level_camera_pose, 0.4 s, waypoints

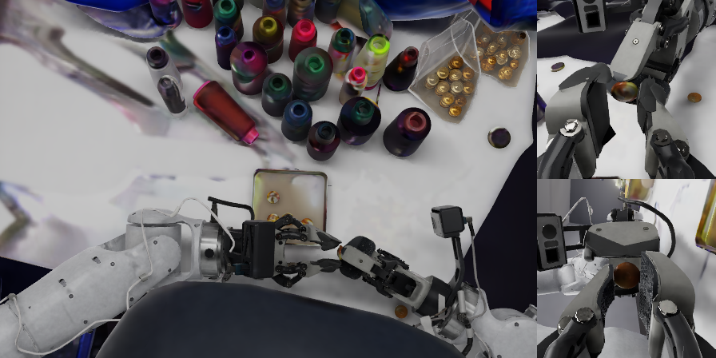R 107 903 59, -87 0 49, 9 98 17, 17. L 87 901 59, 100 -8 -3, -1 17 -98, 17. Camera 1021, 0 98 17, 100 0 0
R527726265413500549509598517017 L522725265600492497499517402017

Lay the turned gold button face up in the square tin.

R527726265413500549509598517034 L522725264600491497499517402008
